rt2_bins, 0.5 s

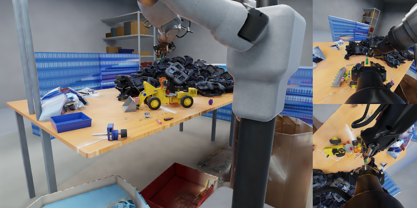R 553 -25 284, 56 -8 -83, 54 79 29, 7. L 509 11 292, 66 -58 -48, -54 -81 23, 26. Camera -249 853 295, 67 -71 -23, -73 -68 0

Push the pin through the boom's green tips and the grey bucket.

0 128 128 128 128 128 128 255 135 122 123 127 129 126 177
